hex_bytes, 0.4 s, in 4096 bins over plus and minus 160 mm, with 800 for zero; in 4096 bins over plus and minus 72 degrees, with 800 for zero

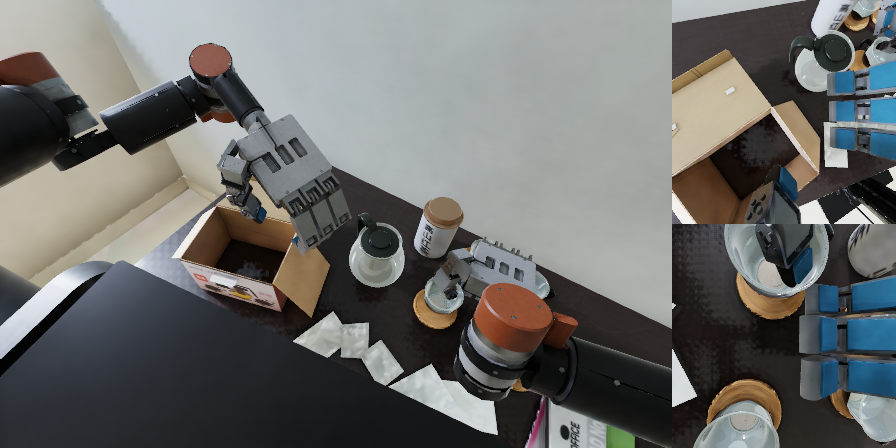R 257 624 305, -16 97 -16, -89 -22 -41, 0, tips -99 -73 130, -82 -85 115, -50 -87 91, -26 -104 89. L -105 459 361, -14 96 24, 92 22 -32, 56, tips -101 60 139, -109 131 141, -81 146 139, -51 155 133. Base. Head 24 52. Camera 682, 0 79 61, 100 0 0

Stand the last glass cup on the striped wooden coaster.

7CB7E48F48027FD7FEFFF8008008008008008008008008008008008008008008008008008009AE800800800800800800800800800800800800800800800800800
